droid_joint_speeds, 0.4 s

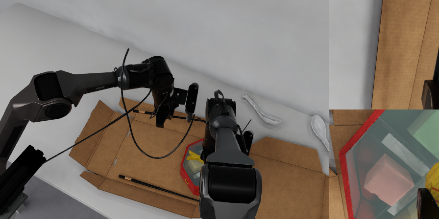R joints 22 104 -72 -2 62 105, 315 -173 82, -1 0 -100, -99 -16 1, 24. L joints -39 128 -111 7 68 33, 391 -1 92, 19 -3 -98, -95 -25 -18, 5. Camera -201 -297 984, 54 28 -79, 46 -89 0

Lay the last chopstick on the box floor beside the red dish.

[0.00, 0.00, 0.00, 0.00, 0.00, 0.00, 0.90, -0.06, 0.28, -0.18, 0.01, 0.02, 0.05, 1.00]
